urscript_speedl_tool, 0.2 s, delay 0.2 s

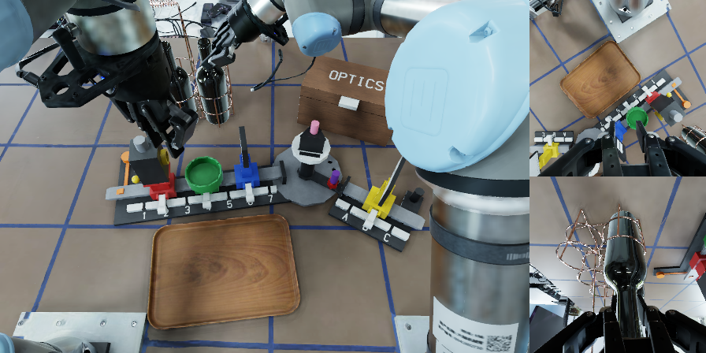R -135 492 642, -70 71 5, 0 6 -100, 30. L -145 370 294, 1 100 0, -86 0 52, 33. Camera 702, -1 84 54, 100 1 0

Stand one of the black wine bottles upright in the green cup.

speedl(in_tool([-0.047, -0.001, -0.059, 0.00, 0.00, 0.00]), a=5) # right
rq_move(254) # right
speedl(in_tool([0.066, 0.115, -0.002, 0.00, 0.00, 0.00]), a=5) # left
rq_move(162) # left
